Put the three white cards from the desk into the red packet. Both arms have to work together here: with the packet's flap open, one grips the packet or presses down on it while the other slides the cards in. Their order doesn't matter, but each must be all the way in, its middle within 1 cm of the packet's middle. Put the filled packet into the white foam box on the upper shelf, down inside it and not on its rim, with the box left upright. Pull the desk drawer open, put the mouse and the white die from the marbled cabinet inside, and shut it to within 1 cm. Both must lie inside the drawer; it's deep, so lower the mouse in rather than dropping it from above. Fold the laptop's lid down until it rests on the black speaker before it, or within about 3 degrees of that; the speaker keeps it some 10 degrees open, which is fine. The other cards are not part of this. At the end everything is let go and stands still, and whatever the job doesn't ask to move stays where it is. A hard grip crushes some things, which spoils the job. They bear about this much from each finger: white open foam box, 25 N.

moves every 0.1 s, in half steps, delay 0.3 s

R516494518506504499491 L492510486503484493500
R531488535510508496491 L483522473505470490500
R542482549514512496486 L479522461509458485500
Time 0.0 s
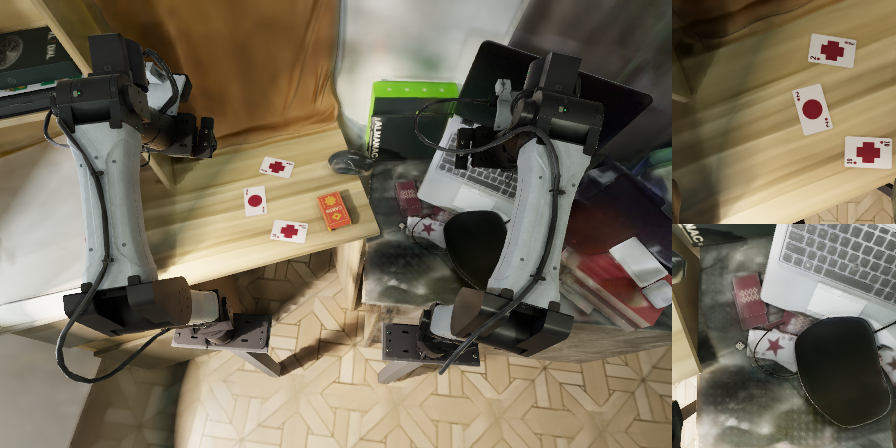C563 R570639356502588547600501492098 L433637361505587549600498492098

R550476551516514495490 L476514456514450484500
R552466550520516495486 L476514456515448482500
R551462549522516494490 L475518459512446481500
R551464549522516494486 L473522460512446481494
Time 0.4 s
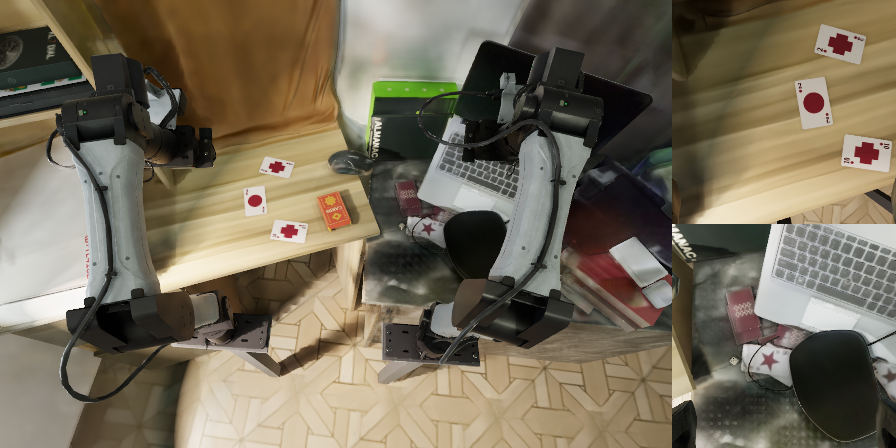C563 R575639363505586551599501489081 L431643355503586551599492508098

R552466550519516493490 L472522461512446481494
R554466549517516494486 L471522459513446483495
R556466550519516493490 L472520461513446483500
R556464550519518493486 L472520461513446483500
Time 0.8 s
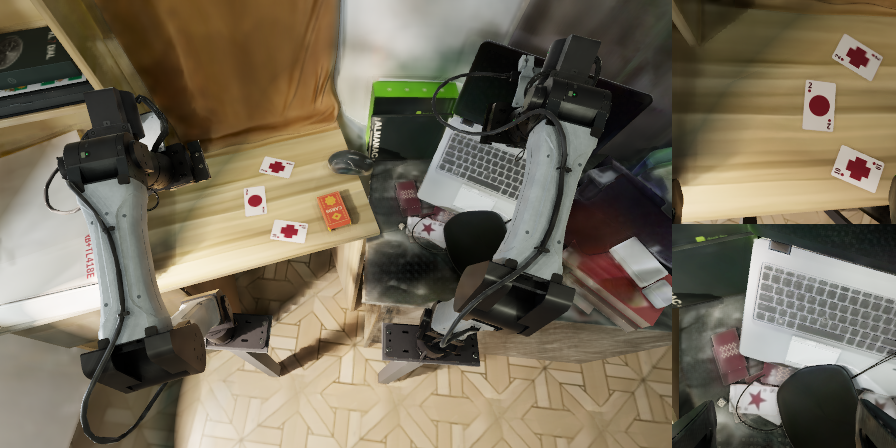C563 R582636372511580559598500482062 L427648348497584554593482533093

R555464548519518493490 L472522461513446483500
R555462548519518493486 L472522461513446483500
R557464547519518493490 L472522461511446484500
R559464546519518493486 L473522463511446484495
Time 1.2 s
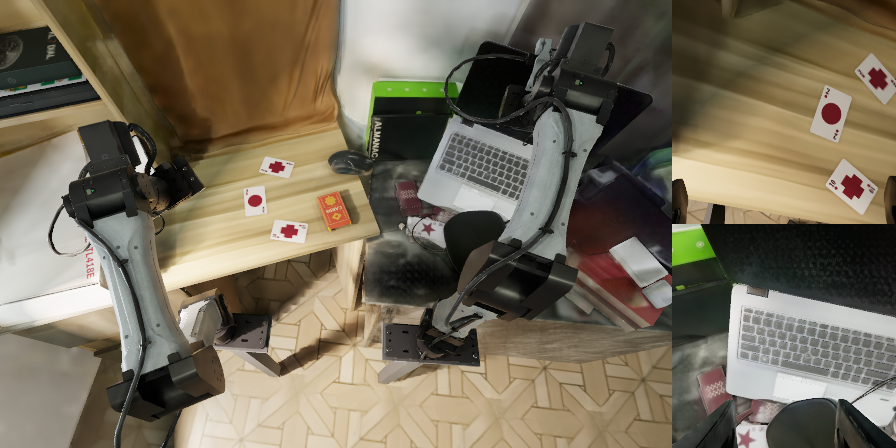C563 R590633381517574565597499475043 L424653341490582556579472555092

R559464546519518493490 L473524463513448483495
R559464546519520493486 L470524462513448483500
R557464547520520495490 L473522463514448484500
R559464546520520495488 L476522465514452484500
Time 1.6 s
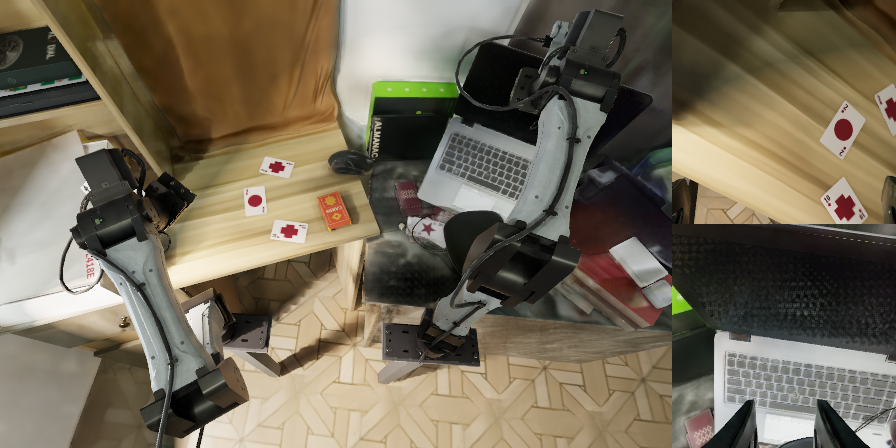C563 R598630389524568570595499468025 L420658334482582555557464573087

R559464546519520493492 L479524466515452482500
R558470549516518495491 L479524466515454482495
R556474550511514495500 L483524468516456483495
R554482554508510498500 L484524470516458483500
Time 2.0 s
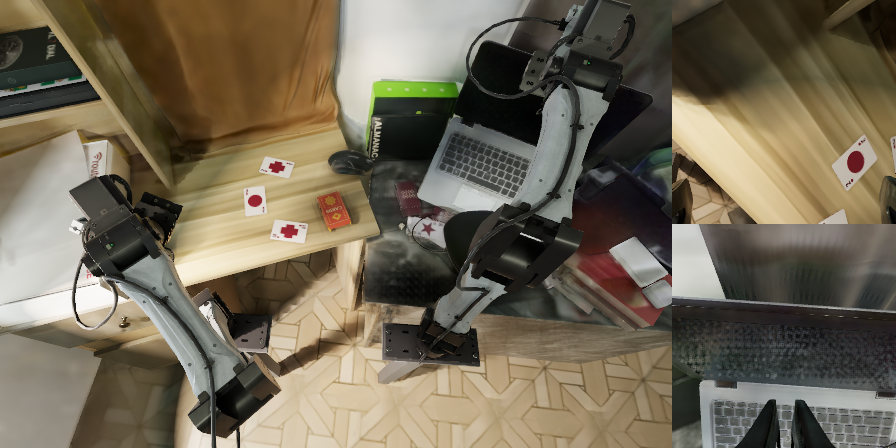C563 R605627398531560574592500461005 L414664327472581551530457585087

R549490554502508499500 L484524470516458483500
R543506547498506501500 L482526471516458483500
R537516541498506501500 L484526474516458483500
R531528528497506502500 L484526474514458484495
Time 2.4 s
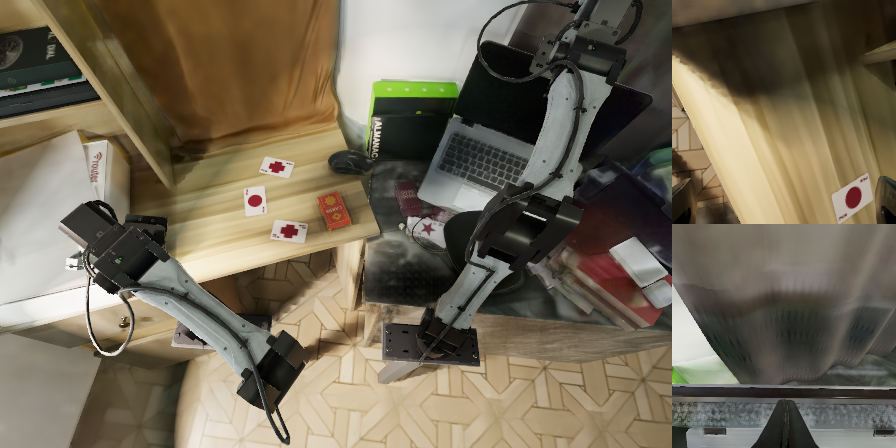C563 R612626408534558574590501457000 L410669320466582546501452587083

R526532519495504503500 L483526475515456486495
R520524509496504500500 L478528476515456486500
R518522506496504500500 L477528477516456488500
R515520502496504500500 L477530477515456486500
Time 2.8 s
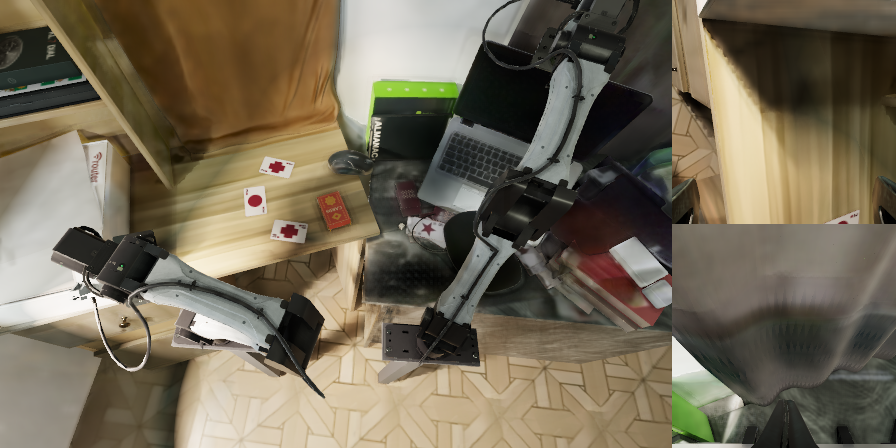C563 R615629414534560572590501457000 L407675314463584540474449582079

R515520502496504500500 L477532477514454484500
R515520502496504500500 L471538476517458485494
R515520502496504500500 L469544472520462487494
R515520502496504500500 L468548475522468489495
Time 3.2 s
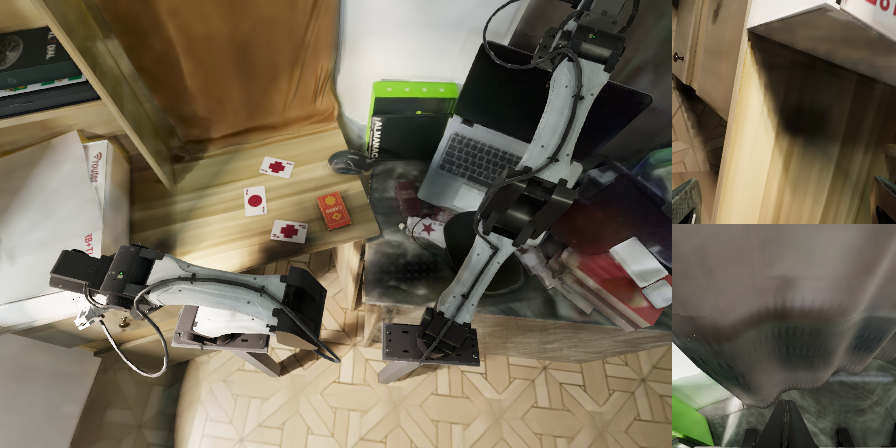C563 R616630414534560572590501457000 L403681309460585535451448570079

R512520500496504500500 L469546479524472493500
R509518499 L469546484524476493500
R506518499495502503500 L470546485525474492500
R504518500 L471548487525474492494
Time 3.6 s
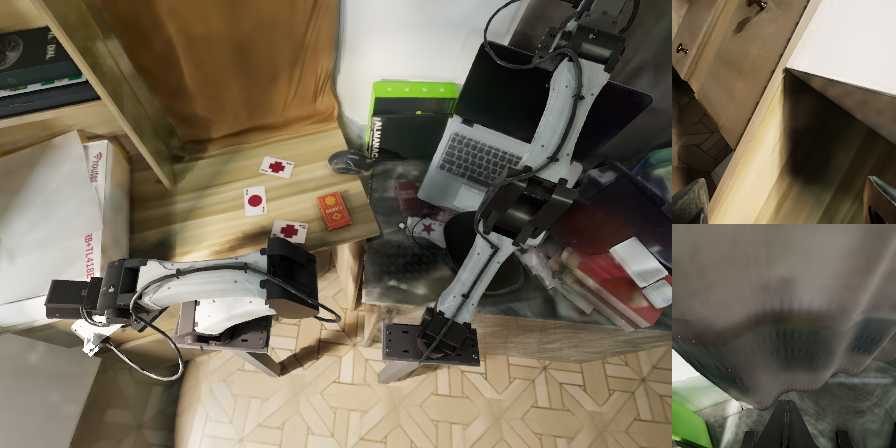C563 R617630415535560572590501456000 L398689303458585532433447552072

R504516500 L471550487525472492494
R502514499 L469550488525470492495
R502512499 L469550488527470491500
R499512498 L470550490526468489500
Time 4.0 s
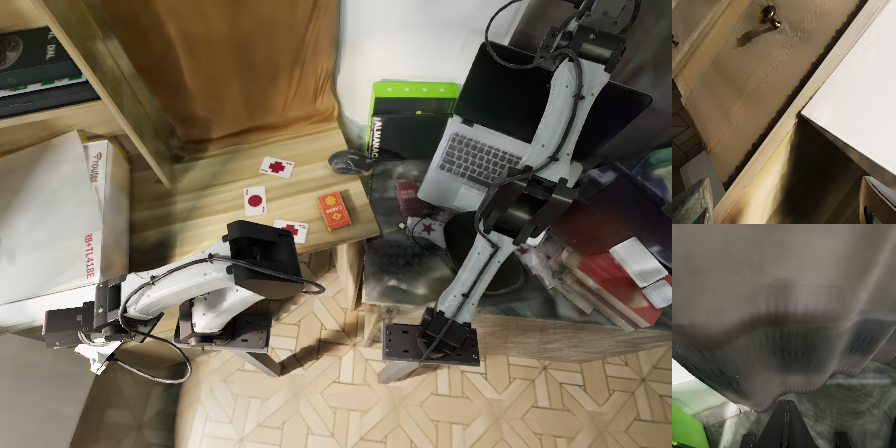C563 R618630415536559572589501455000 L392699299457584534424446535067

R499512498 L470550490526468489500
R500512500 L472550489526466489495
R499512498 L471552487526466489495
R500512500 L473554491528466488495
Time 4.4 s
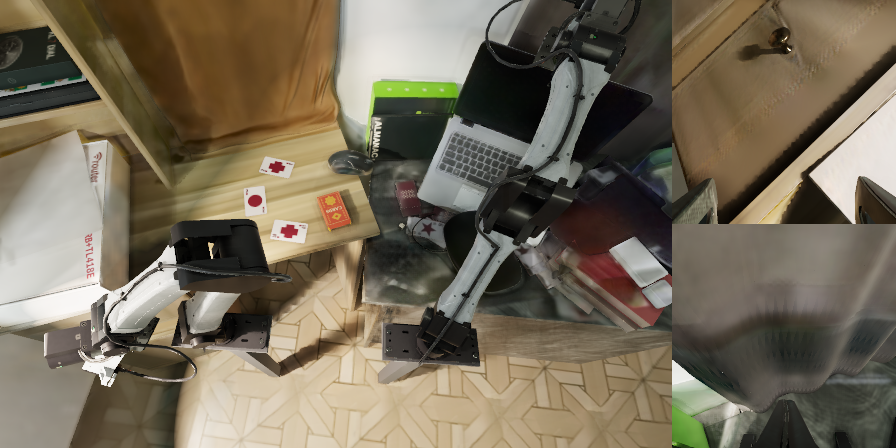C563 R618630415536560572589501455000 L386709296456582536416448517065

R500512500 L473554491528464488500
R499512498 L474552495529464487500
R502512499 L474554500530464484500
R499512498 L483534503523474488500
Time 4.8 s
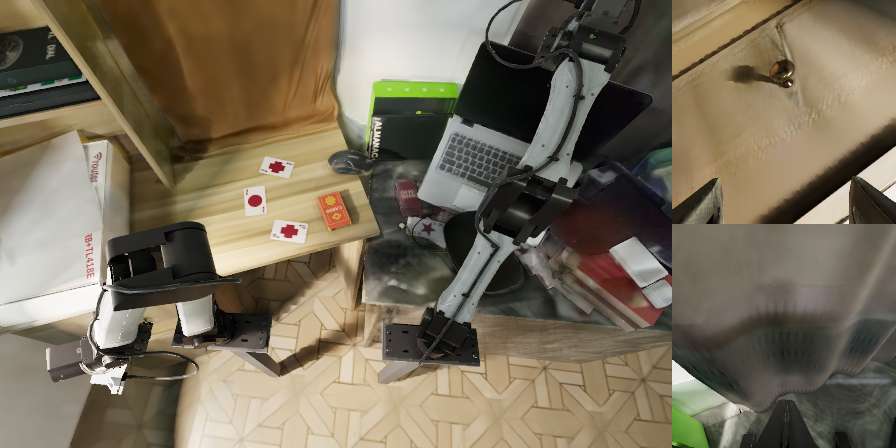C563 R618630415536560572589501455000 L380719293454581536413451497058

R499512498 L486530511522484489500
R499512498 L476524515517492494500
R499512498 L475528517517496494500
R500512500 L471510511512498500500
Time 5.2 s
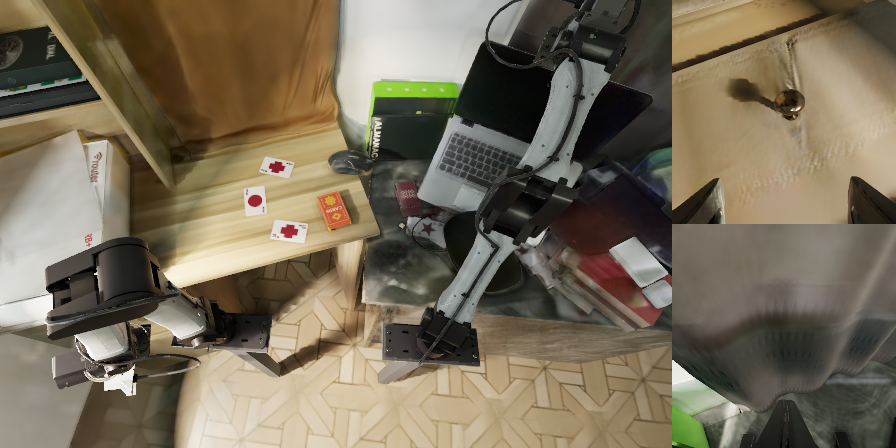C563 R618630415535560572589501455000 L377727292454580537411458480058

R500512500 L466502509510500505494
R502512499 L466500509510500505494
R502512499 L468502513509500504500
R499512498 L468502513509500504500
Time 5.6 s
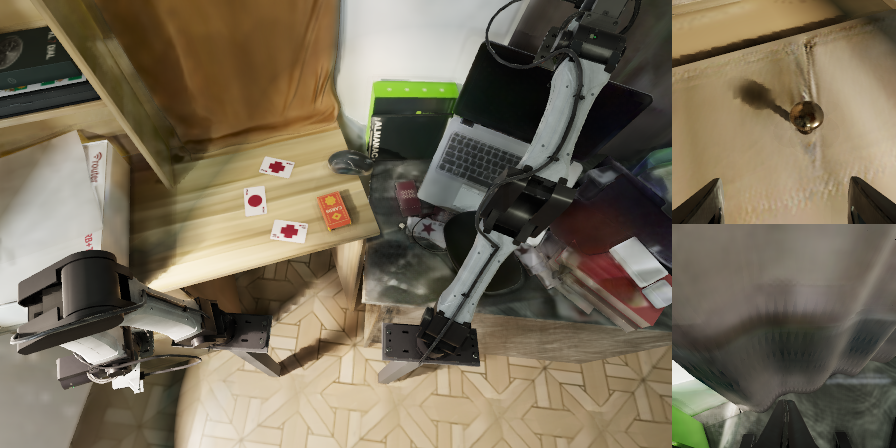C563 R618630415535560572589501455000 L377732294457581541410465475055

R499512498 L470502512509500504500
R499512498 L471502511509500504500
R499512498 L470502512509502504500
R499512498 L473498509508502505500
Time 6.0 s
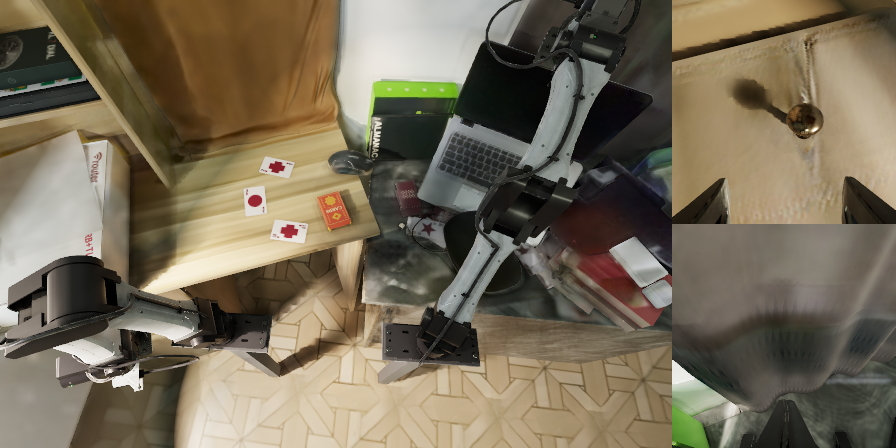C563 R618630415535560572589501455000 L376734295458580543409467474053

R502512499 L474494507506502506500
R501512497 L477490505504502507500
R500512500 L477490505504502507500
R499512498 L477490505504502507500
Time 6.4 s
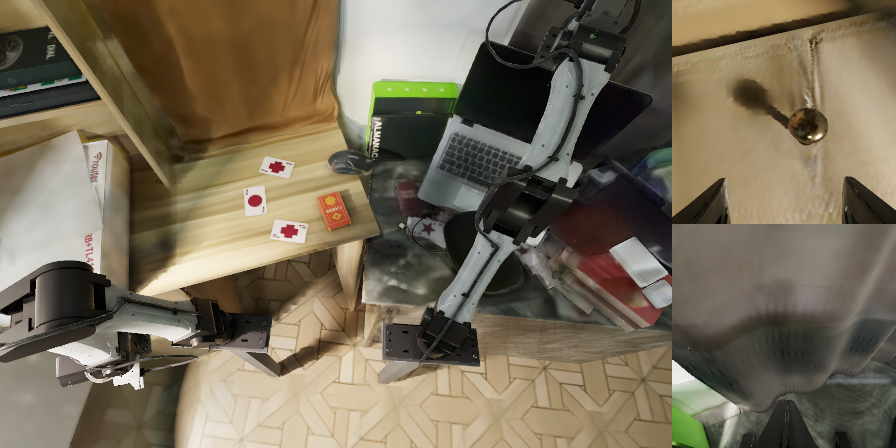C563 R618630415535560572589501455000 L375736296459579545409469473053

R499512498 L476490503504502507500
R499512498 L482492502
R499512498 L492496502
R499512498
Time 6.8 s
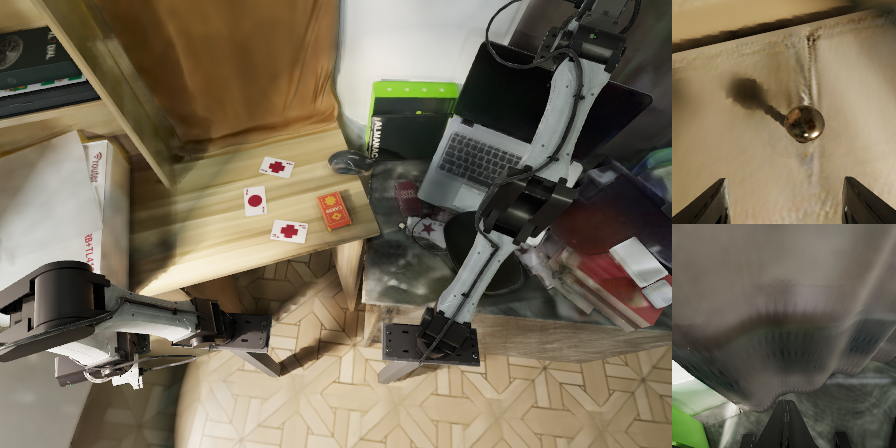C563 R618630415535560572589501455000 L373735296458578546409468473053

R500512500
R499512498
R499512498
R499512498
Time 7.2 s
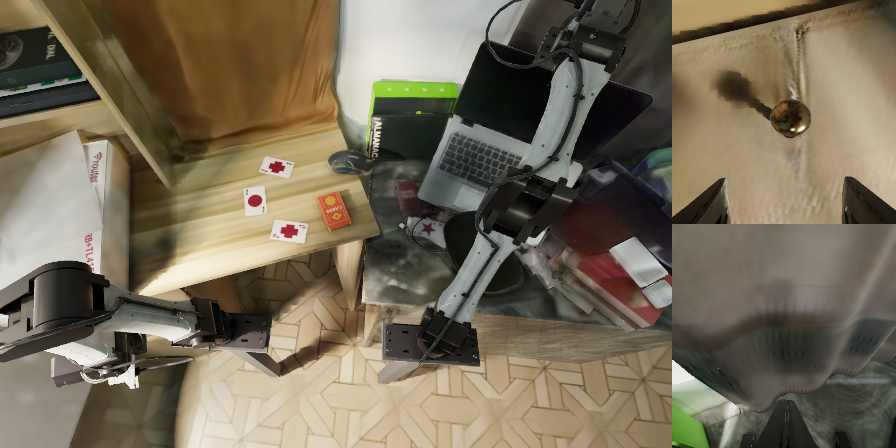C563 R618630415535560572589501455000 L372735297457577547410467473053

R499512498
R499512498
R499512498
R488516477490500504500 L487520506
R478520457485500507500 L476540515
R468524435480500510500 L473554521
R461526425476500510500 L476558522499496494500
R460530423474500511500 L479552515498494492500
R461532425476500510500 L483548510496492493500
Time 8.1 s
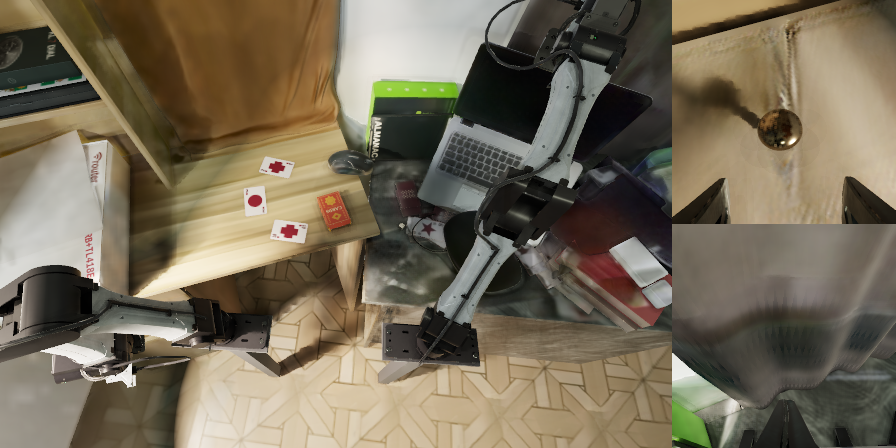C563 R616630411535562570589502455000 L368740299456576548410464475053

R462534427476500510500 L491530501496492493487
R462536427476500510500 L500518496496494493487
R463534431476498510500 L502508492495494496464
R463532431477498509500 L505506492495496496470
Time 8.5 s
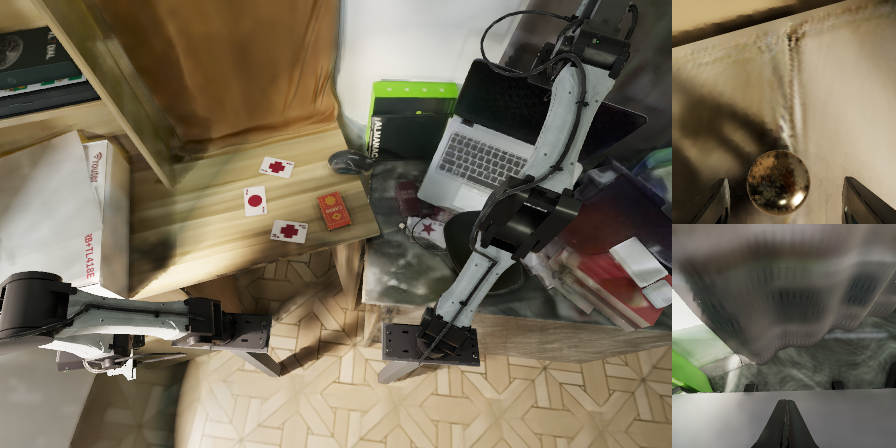C563 R610634400531572563589502454000 L364747303457576549410465474046

R465532435482498509500 L501504490496496498483
R463526436484498508500 L499504491496496498483
R462518439487498506500 L499504491495496499483
R463508443491498505500 L499504491
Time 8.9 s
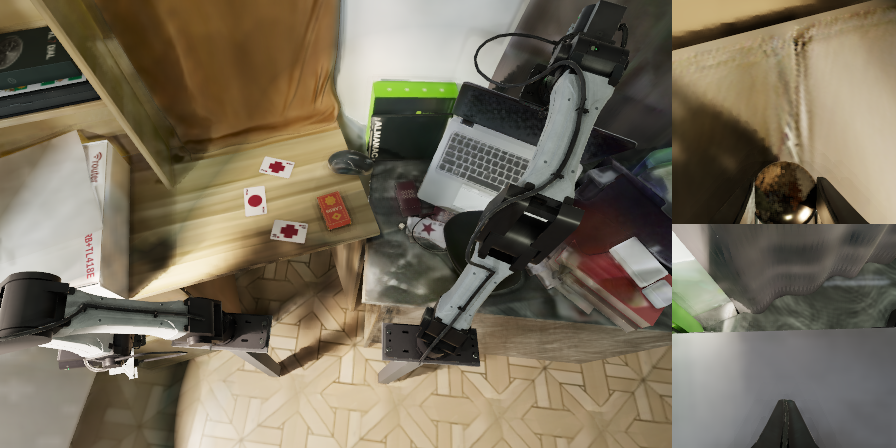C563 R606643390525582550589501454000 L364747303458576548410467474028

R462506446495498503500 L503504482
R463504447495498503500 L507506473
R463504447495496503500 L513504452
R462506448496496505500 L518504433
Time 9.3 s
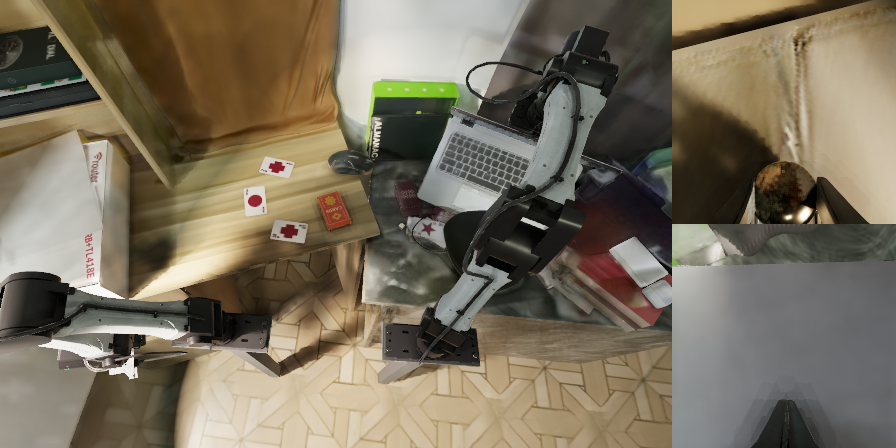C563 R602653381520590538588500453000 L364747303458576548410467474028

R463512450498498504500 L520504418
R466514455499498503500 L522502416494498501490
R469518465501498502500 L521502415493496500490
R473522472504496500500 L521502415491496501490
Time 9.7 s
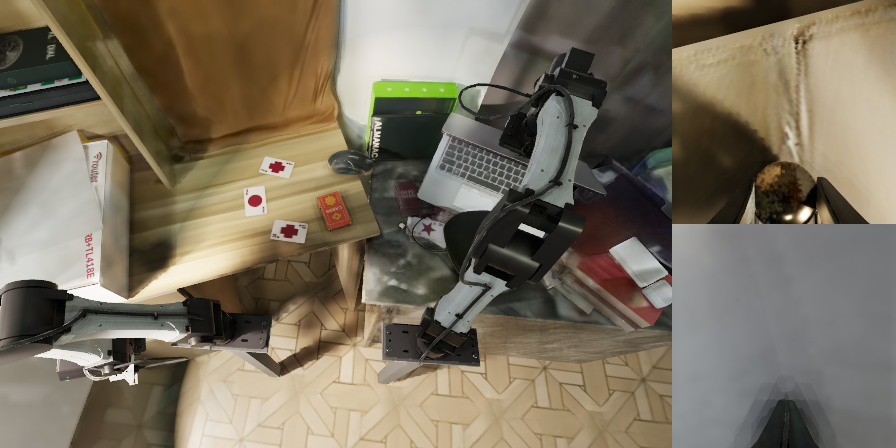C563 R598662373515595529588500453000 L366747297458575550409467474028

R474528476504496500500 L521502415491496501490
R475530478504496500500 L521502412491496501490
R478532483505498501500 L521502412491496501490
R480532486505498501500 L521504412490496499490
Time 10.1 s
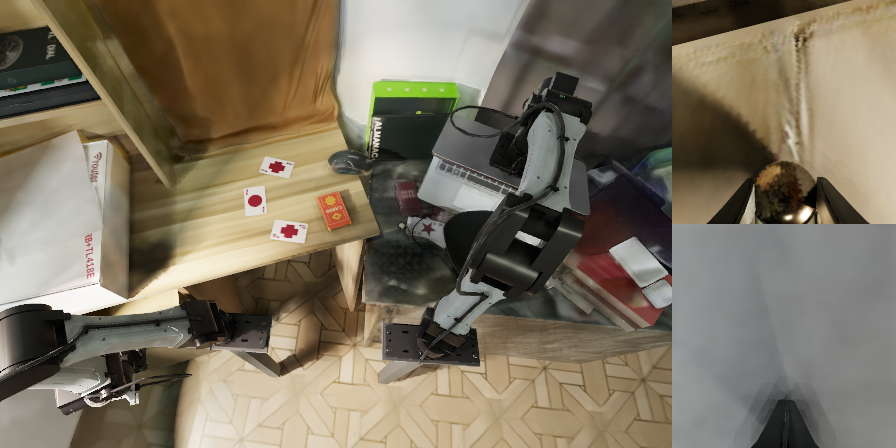C563 R595672368513596523588500453000 L369747287458575551409467474028

R481532493512496497500 L521504415491496501490
R485534498519496493500 L520502413491496501490
R488534503524496490500 L521502412491496501490
R490534506526496489500 L520502410491496501490
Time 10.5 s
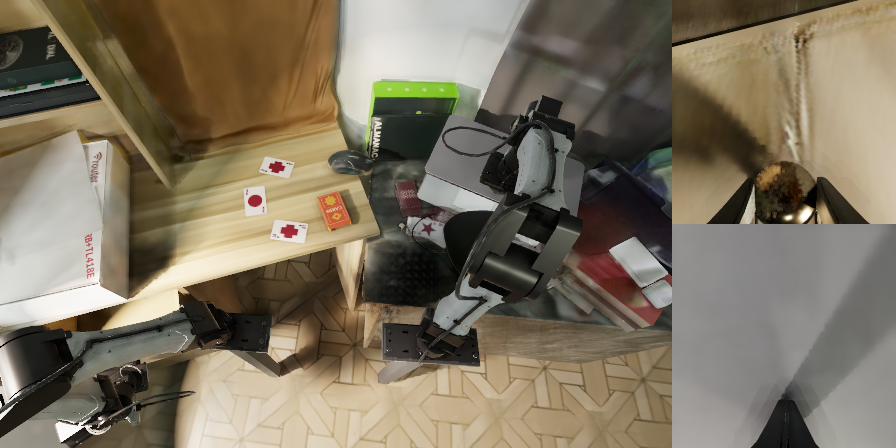C563 R594683364511597519588499453000 L372747276458575551409467473028

R492534510526496489500 L520504410491496501490
R492534514528496488500 L519502409491496501490
R495534519531496486500 L522502409491496501490
R496534521536496483500 L521502408493496500490
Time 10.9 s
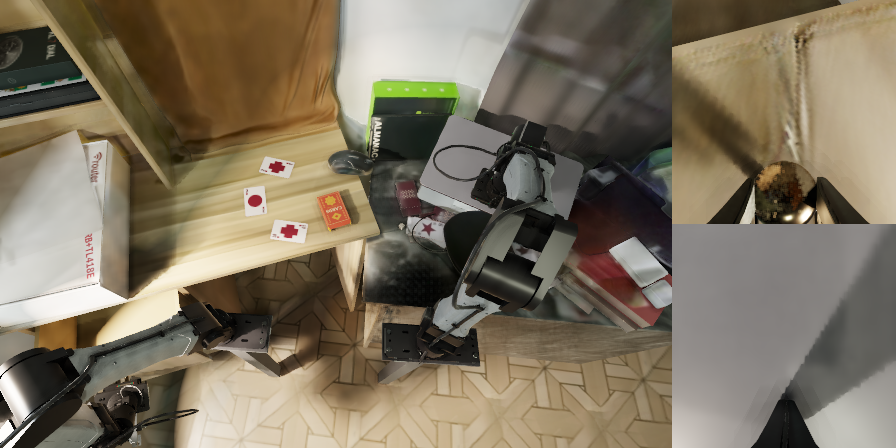C563 R594695364515595528588500453000 L376747266458575551409467473028

R498530524540496480500 L521502408493496500490
R501524525538496482500 L519504411491496501490
R498506520527496486500 L513504429491496501490
R498502520520496490500 L509502450493496500490
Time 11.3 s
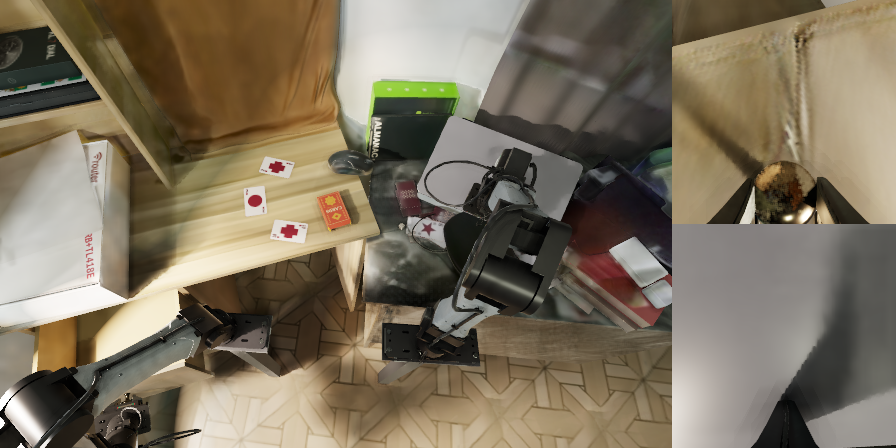C563 R595706367523587544588500453000 L379747255458575551409467473028

R497504523518496491500 L504502465493496500490
R496496521515496493500 L502502468493496500490
R496494521512496493500 L503502470493496500490
R500490526516496492500 L503502470493496500490
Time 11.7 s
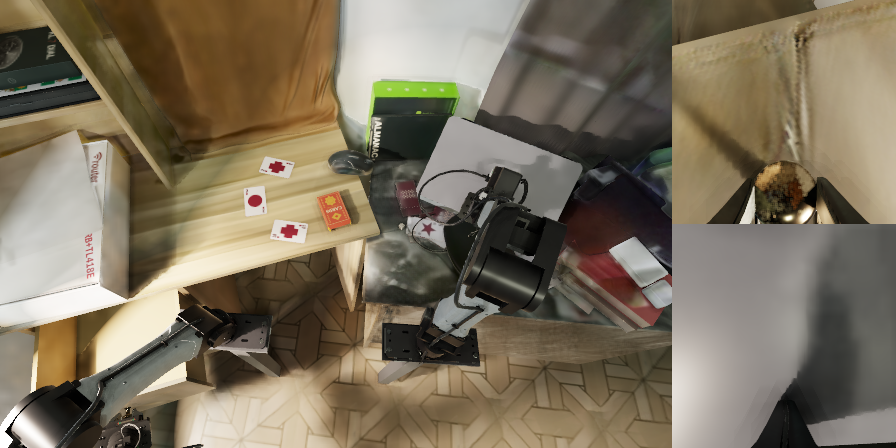C563 R596711368527581553588501453000 L380747250458575551409467473028

R501492528516496492500 L503502470493496500490
R498484524515496493500 L501502471493496500490
R498482524515496493500 L502502476493496500490
R500486526515496493500 L500502481493498500490
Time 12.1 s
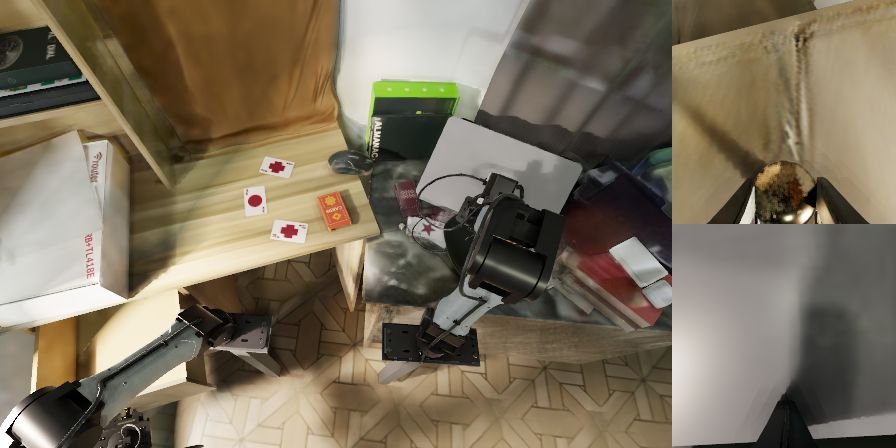C563 R596715369528579554588501453000 L380747250458575551409467473028

R501490528515496493500 L499502487
R502494529514496492500 L498502489
R502494529512496493500 L498502489
R502490529510496494500 L498502489
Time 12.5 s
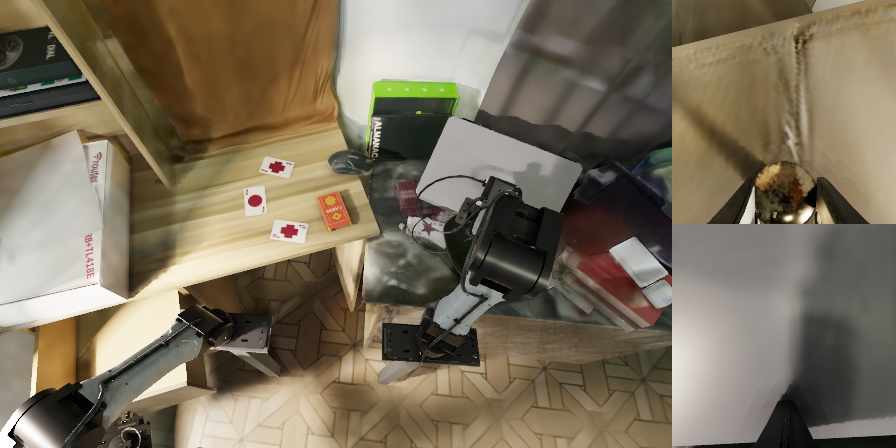C563 R596715369530577557588501453000 L381747248458576550410467473028

R503486531510496494500 L498502489
R503486531510496494500 L498502489
R503486531510496494500 L498502489
R503486531509496495500 L498502489
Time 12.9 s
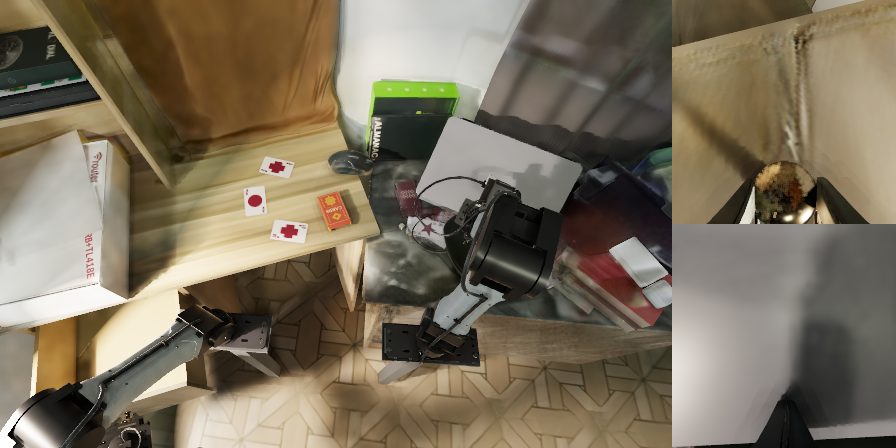C563 R596715369530575558588501453000 L381747248457576550410467473028

R503486531509496495500 L498502489
R503486531509496495500 L498502489
R504486533509496495500 L498502489
R503486531509496495500 L496502490
R503486531509496495500 L498502489
R503486531509496495500 L496502490
R504486533509496495500 L496502490
R499458522509496495500 L496502490496498500525
R493430511510496494500 L496502490496498500525
R490424506509496495500 L501500497499500498517
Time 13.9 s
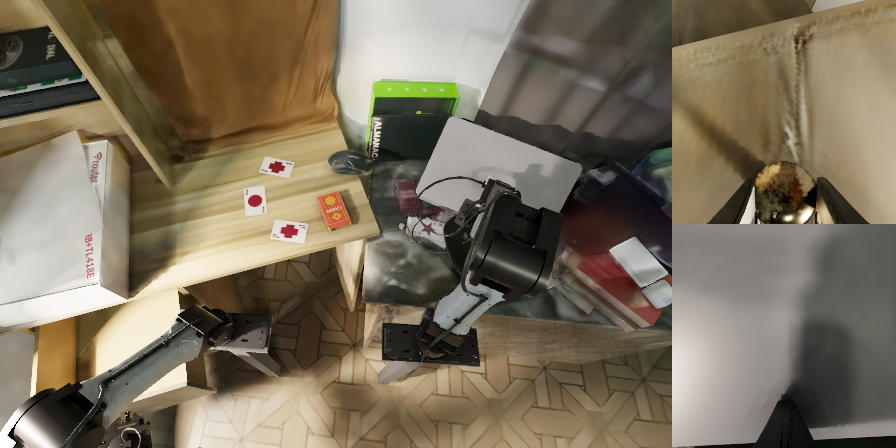C563 R596715369530575558588501453000 L381747248457576550410467473028

R491386512520496490500 L511500529509502495500
R493358519528496488500 L508500528508504498500
R496362524528496488500 L508500528508504498500
R493352523530494488500 L528462504503502501500
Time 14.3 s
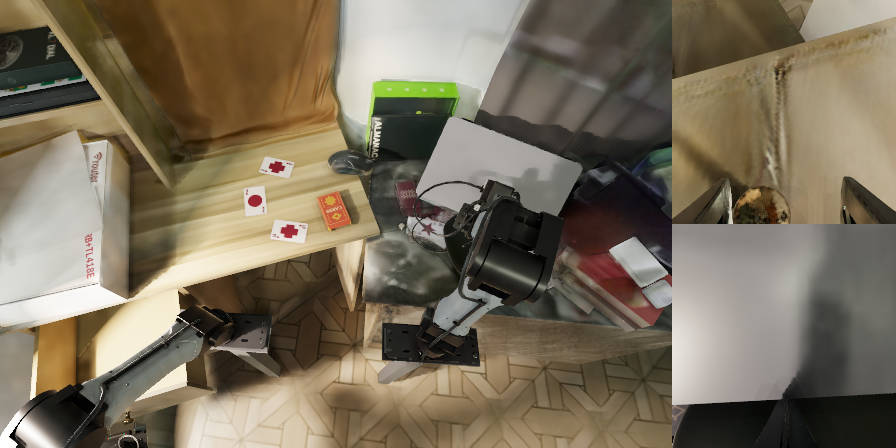C563 R594715363528582551588499452000 L379748242455578544411464473052

R491340520529494489500 L544424476498498504500
R495354531532494487500 L529430463491500508500
R503380547536494485500 L513422457478506514500
R503416543529494489500 L507420481478514514500
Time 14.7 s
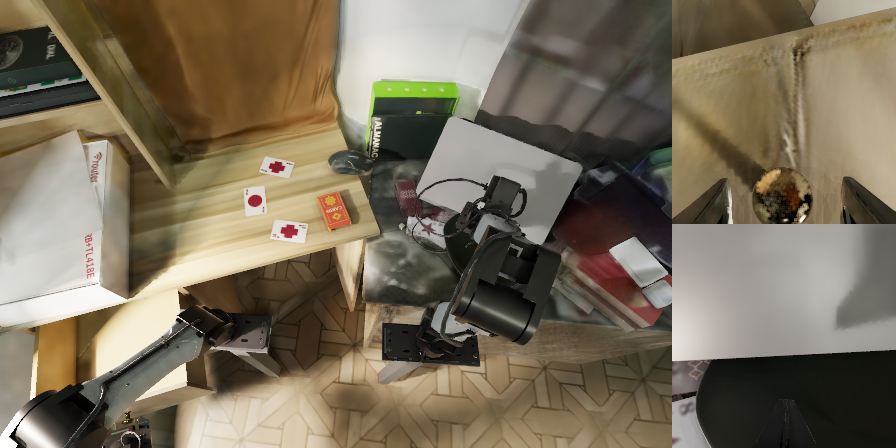C563 R591704357527583548588499452000 L384744247458575551410470470052

R499428536524494490500 L509408492478516514500
R500428538524494490500 L505428490480514513500
R500428538525494492500 L507432500481516511500
R501436532523496491500 L509428515483518510500
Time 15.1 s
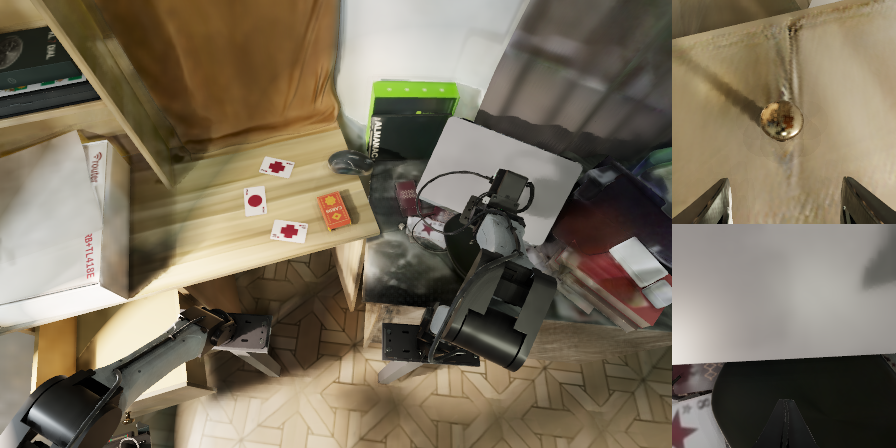C563 R592698359529580552588499452000 L387732243455577546411463474052

R498454524517496494500 L511416522480520513500
R496478512508498498500 L504414526477528516500
R496494505 L501420537477534516500
R498496504 L500436538481534514500
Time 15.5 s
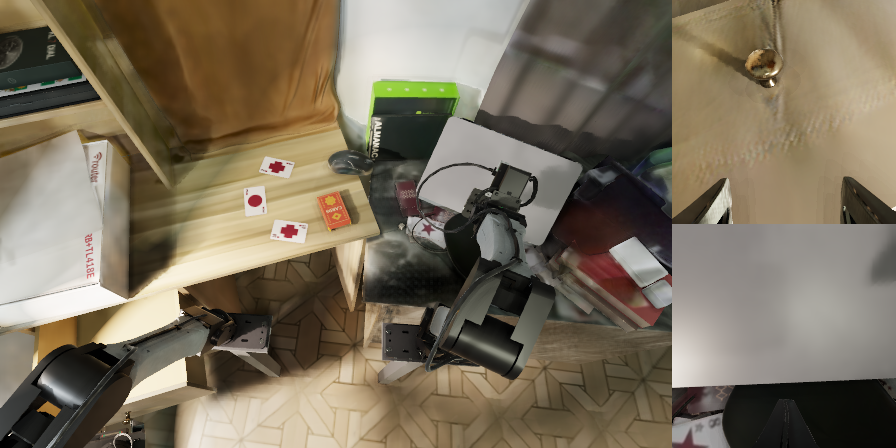C563 R592690363532574560589500454000 L388721245455578544411459483052

L498438543481538514500
L500436549481538514500
L500440549481536514500
L498438550482538516500
